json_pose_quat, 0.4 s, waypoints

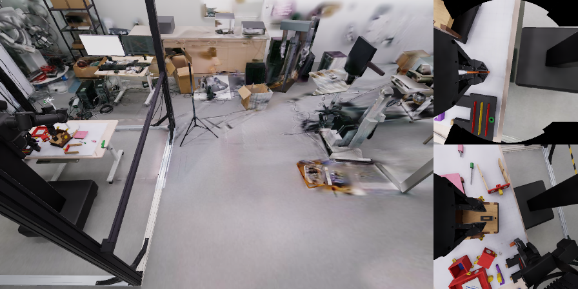R 345 -4 144, -24 8 -97, 30 95 0, 32. L 236 168 15, 0 0 -100, -13 99 0, 7. Camera -1253 -1711 1713, 67 -1 -74, -2 -100 0
{"right": {"position": [0.345, -0.004, 0.144], "rotation": [0.127, -0.151, -0.980, -0.020], "gripper": 0.032}, "left": {"position": [0.236, 0.168, 0.015], "rotation": [0.001, -0.066, 0.998, 0.002], "gripper": 0.007}}

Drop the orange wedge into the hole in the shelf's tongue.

{"right": {"position": [0.338, 0.013, 0.172], "rotation": [0.221, -0.200, -0.950, -0.093], "gripper": 0.033}, "left": {"position": [0.243, 0.177, 0.044], "rotation": [0.014, 0.026, 1.000, -0.004], "gripper": 0.000}}
